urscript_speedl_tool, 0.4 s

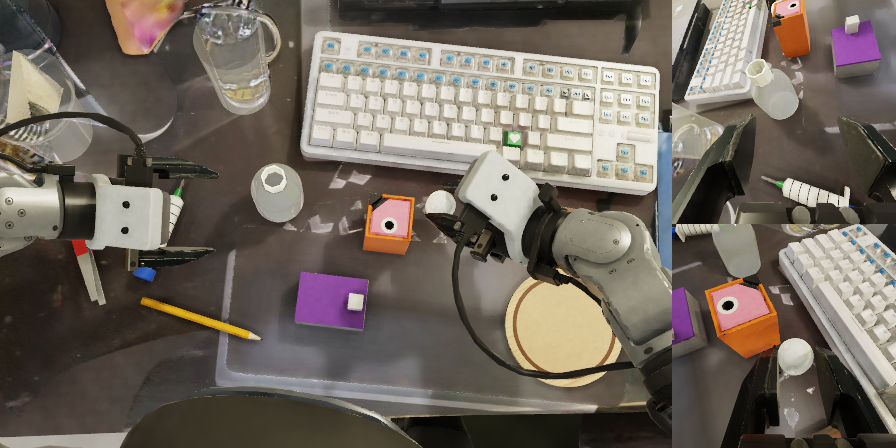R 104 680 179, -68 62 40, 51 0 86, 27. L -121 652 163, 83 54 12, -5 30 -95, 63. Camera 729, 0 97 23, 100 0 0

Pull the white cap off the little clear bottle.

speedl(in_tool([-0.041, 0.001, 0.030, 0.00, 0.00, 0.00]), a=5) # right
rq_move(254) # right
speedl(in_tool([0.006, 0.012, -0.028, -0.31, -0.18, 0.56]), a=5) # left
rq_move(51) # left
